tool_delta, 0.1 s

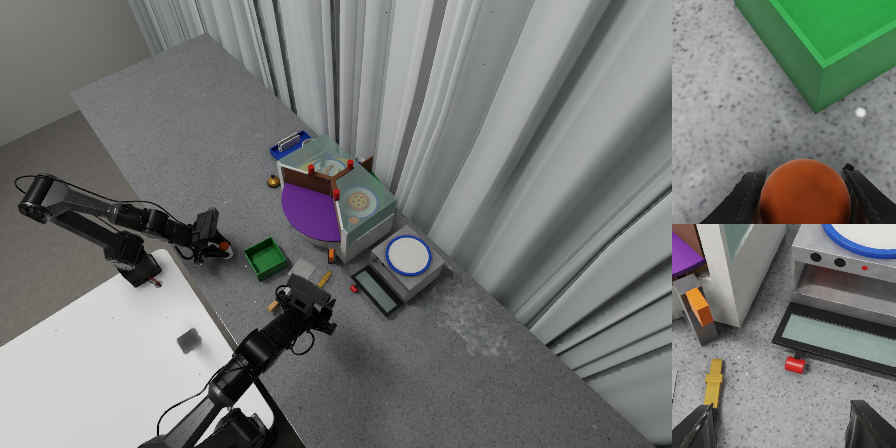R -34 859 347, 44 59 68, 84 0 -54, 49. L -325 1020 564, 68 73 1, 0 0 -100, 30. Camera 1065, 0 84 54, 100 0 0

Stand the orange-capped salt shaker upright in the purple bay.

R500500500500500500501 L546481484505502496490
